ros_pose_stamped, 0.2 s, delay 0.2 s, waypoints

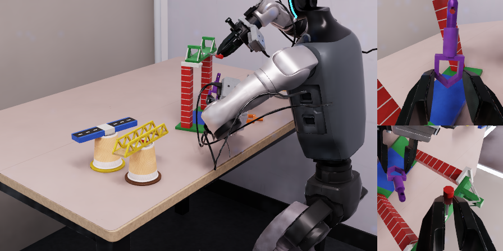R 279 -14 215, 45 60 -67, 18 67 72, 10. L 299 -15 79, 79 -61 0, -59 -76 -27, 31. Camera -489 1169 564, 55 -75 -37, -80 -60 1
right_pose: {position: {x: 0.2795, y: -0.0140, z: 0.2148}, orientation: {x: 0.174, y: 0.896, z: 0.368, w: 0.179}}
right_gripper: {position: 0.0098}
left_pose: {position: {x: 0.2992, y: -0.0148, z: 0.0791}, orientation: {x: 0.631, y: -0.317, z: 0.695, w: 0.136}}
left_gripper: {position: 0.0313}

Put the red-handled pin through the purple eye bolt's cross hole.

right_pose: {position: {x: 0.2838, y: -0.0119, z: 0.2183}, orientation: {x: 0.174, y: 0.892, z: 0.374, w: 0.188}}
right_gripper: {position: 0.0000}
left_pose: {position: {x: 0.3342, y: -0.0198, z: 0.0941}, orientation: {x: 0.630, y: -0.092, z: 0.763, w: 0.110}}
left_gripper: {position: 0.0195}
